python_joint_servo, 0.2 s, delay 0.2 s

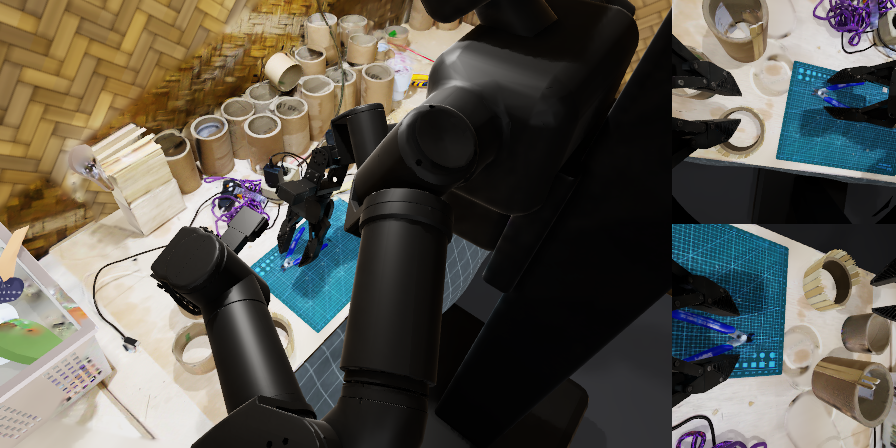R joints -24 -9 66 -106 20 63 52, 284 174 21, -2 54 -84, 100 5 1, 53. L joints 59 57 37 -140 -12 30 -72, 216 355 111, 4 -25 -97, -99 -15 0, 33. Camera -167 540 865, 41 -47 -79, -75 -66 0
right.servo_j([-0.422, -0.157, 1.147, -1.856, 0.355, 1.104, 0.903])
right.gripper.move(0.053)
left.servo_j([1.034, 0.999, 0.651, -2.443, -0.205, 0.523, -1.260])
left.gripper.move(0.033)

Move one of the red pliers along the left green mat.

right.servo_j([-0.423, -0.160, 1.150, -1.857, 0.349, 1.104, 0.903])
right.gripper.move(0.054)
left.gripper.move(0.034)
